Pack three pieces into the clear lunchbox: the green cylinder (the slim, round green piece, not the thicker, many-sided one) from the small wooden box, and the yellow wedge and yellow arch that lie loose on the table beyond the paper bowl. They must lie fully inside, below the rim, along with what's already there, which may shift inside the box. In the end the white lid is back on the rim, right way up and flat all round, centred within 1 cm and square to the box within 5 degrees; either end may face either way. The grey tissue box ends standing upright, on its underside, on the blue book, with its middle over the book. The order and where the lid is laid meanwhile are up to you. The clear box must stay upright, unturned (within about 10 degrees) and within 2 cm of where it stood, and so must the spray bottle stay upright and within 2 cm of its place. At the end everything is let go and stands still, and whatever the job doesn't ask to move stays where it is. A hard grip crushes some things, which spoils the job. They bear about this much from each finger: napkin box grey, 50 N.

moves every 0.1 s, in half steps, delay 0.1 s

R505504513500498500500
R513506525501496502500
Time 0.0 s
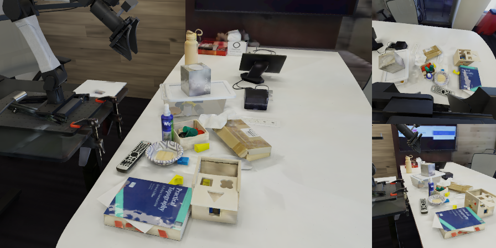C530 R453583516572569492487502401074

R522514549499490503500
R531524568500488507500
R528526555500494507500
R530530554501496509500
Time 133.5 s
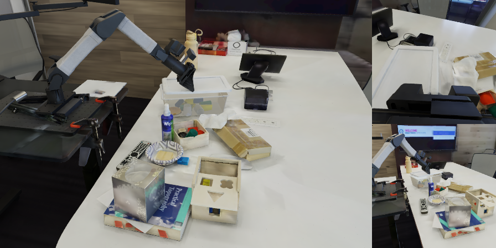C530 R509646584577564509512499401018

R496498489
R492498495
R491498496
R495494499
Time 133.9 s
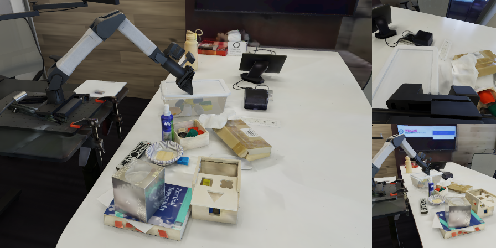C530 R507649582576564509512499401018

R495492499
R495496499
R493496500
R495494499
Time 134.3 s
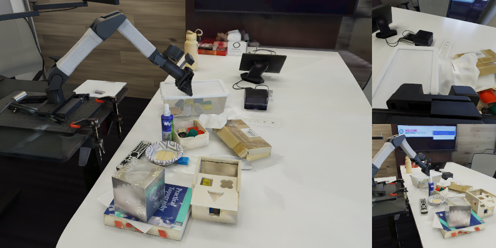C530 R507650582577564510513500401018

R495492499
R495492499
R495492499
R495490499
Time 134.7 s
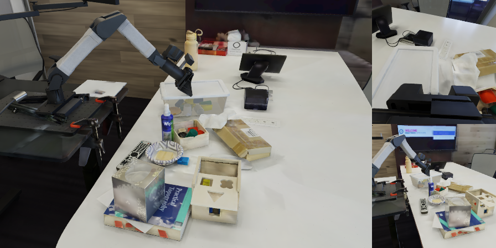C530 R507651582577563510513500401018

R495490499
R497490499
R500490500
R501490502
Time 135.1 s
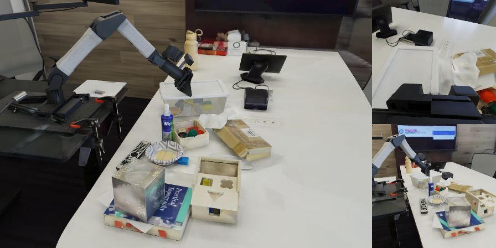C530 R506651582577564510513500401018

R501492502
R501492502
R502492503
R502494503
R504494502
R504494502
R504494502
R504494502
R504496502
R504496502
R503496501
R504496502
R503496501
R503496501
R503496501
R501496502
R501496502500500500517
R501498502500500500517
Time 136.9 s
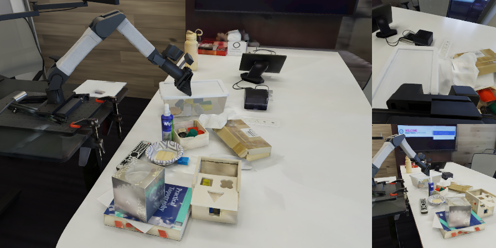C530 R506650582576564510513500401019

R503498501500500500516
hold
R500508500
R500506500
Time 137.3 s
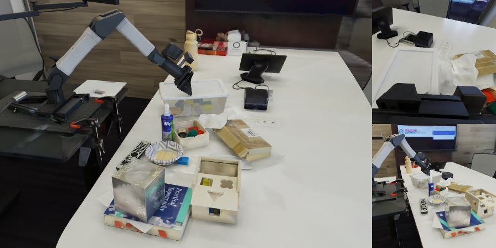C530 R506649582577563510513500401033

R500508500
R500508500
R497510499
R497510499
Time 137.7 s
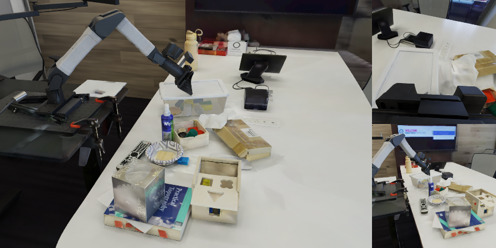C530 R506648582577563510513500401033

R496512498
R496510498
R497510499
R497510499
R497510499
R497510499
R497510499
R499510498
R499508498
R497508499
R497508499
R497508499
R497508499
R499506498
hold
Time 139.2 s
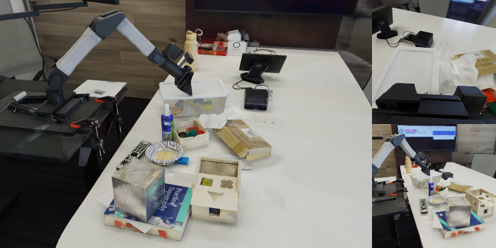C530 R506649582577563510513500401033

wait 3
R504478502502500496500
R510456506505500492500
R517426509506500487500
R523394512509500480500
R522368510509500483507
R520348509510500485507
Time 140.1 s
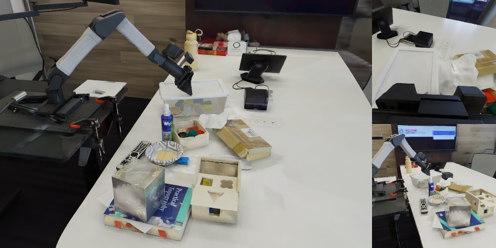C530 R506647582577563510513500401035

R508358505506500499518
R497382499503500510514
R496410498505500509507
R498426497506500506510
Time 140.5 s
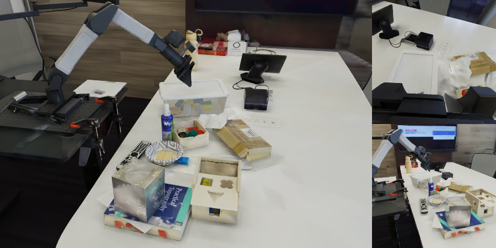C530 R504636582571570509514499401055

R493432492504502507514
R498432492504502507506
R504432495507502503500
R507440496506502499500
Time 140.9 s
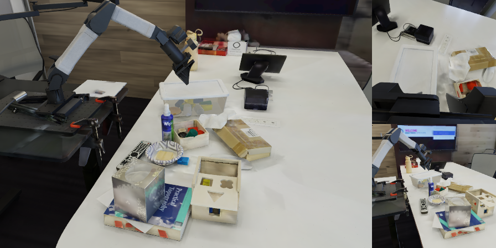C530 R501631581562578508515498401067

R503452493505502501507
R497458490503502505507
R500458493503504505500
R506464494
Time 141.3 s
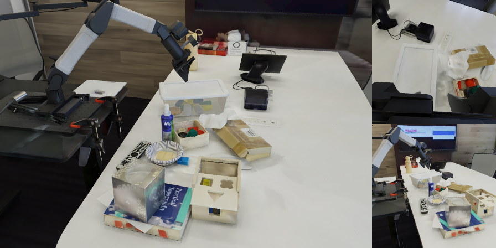C530 R499628580558581508515498401075

R509476495
R505490492
R503492493
R503492493
R503492493
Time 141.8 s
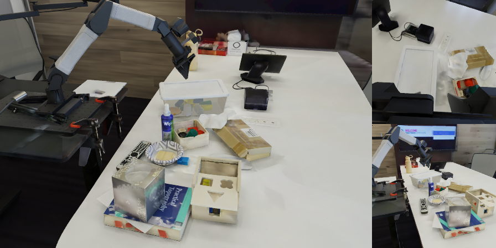C530 R500626580558581508514499401074

R502492496
R502492499
R501492502
R501492502
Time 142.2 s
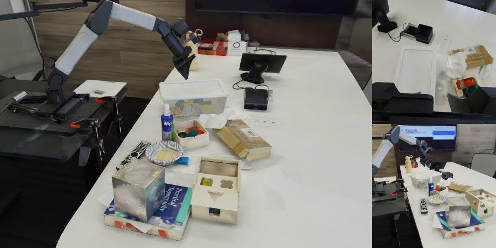C530 R500626579558581507513500401074

R501492502
R501492502
R501492502
R501492502
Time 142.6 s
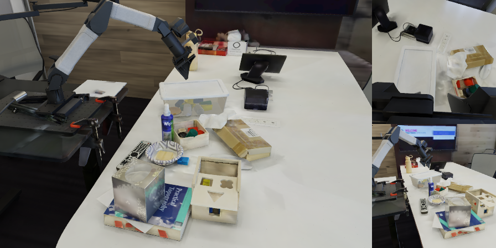C530 R500626579558581508513500401074

R501494502
R501494502
R501494502
R501494502
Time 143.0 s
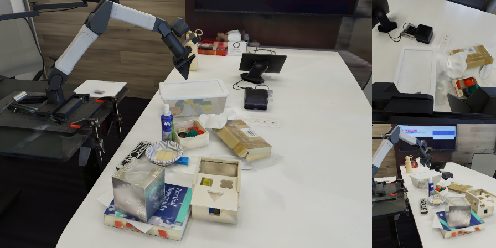C530 R500626579558581508513500401074

R501494502
hold
hold
hold
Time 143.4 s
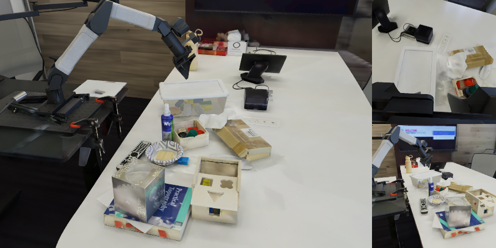C530 R500625580559581508513500401074

hold
hold
hold
hold
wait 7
done
